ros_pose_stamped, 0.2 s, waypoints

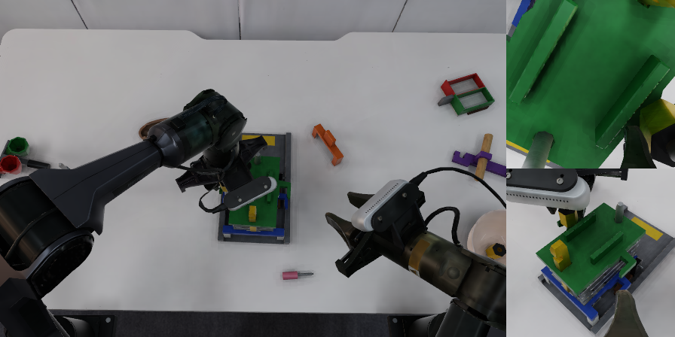R 179 -141 256, 59 55 -59, 65 -75 -5, 43. L 273 49 149, 0 0 -100, -49 87 0, 36. Camera -1 1 858, 38 0 -92, -1 -100 0
right_pose: {position: {x: 0.1792, y: -0.1411, z: 0.2562}, orientation: {x: -0.838, y: -0.301, z: -0.418, w: 0.179}}
right_gripper: {position: 0.0427}
left_pose: {position: {x: 0.2731, y: 0.0490, z: 0.1491}, orientation: {x: 0.251, y: -0.968, z: 0.000, w: 0.001}}
left_gripper: {position: 0.0361}

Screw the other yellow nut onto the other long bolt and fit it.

right_pose: {position: {x: 0.2058, y: -0.1680, z: 0.2431}, orientation: {x: -0.867, y: -0.278, z: -0.398, w: 0.113}}
right_gripper: {position: 0.0450}
left_pose: {position: {x: 0.2669, y: 0.0485, z: 0.1794}, orientation: {x: 0.256, y: -0.966, z: 0.027, w: -0.012}}
left_gripper: {position: 0.0353}
